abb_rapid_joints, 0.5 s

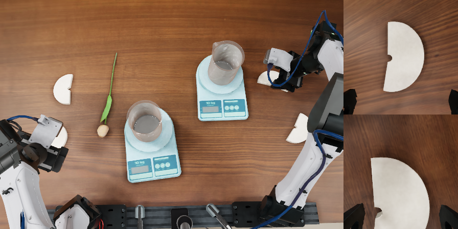R joints -18 129 96 -56 -20 -89, 423 -331 22, 12 32 -94, 94 -33 1, 71. L joints 39 63 34 -40 8 60, 194 373 74, 37 9 -92, -35 -91 -23, 85. Camera 29 29 889, 30 -2 -95, -2 -100 1
T_ROB_R: MoveAbsJ [-17.8,128.8,95.6,-55.9,-20.4,-89.2], vmax, fine, tool0;
T_ROB_R: g_MoveTo 71.2;
T_ROB_L: MoveAbsJ [38.6,62.5,33.7,-40.1,8.1,60.3], vmax, fine, tool0;
T_ROB_L: g_MoveTo 84.9;

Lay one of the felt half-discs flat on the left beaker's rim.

T_ROB_R: g_MoveTo 72.4;
T_ROB_L: MoveAbsJ [38.8,62.4,33.6,-39.2,9.7,61.6], vmax, fine, tool0;
T_ROB_L: g_MoveTo 83.6;
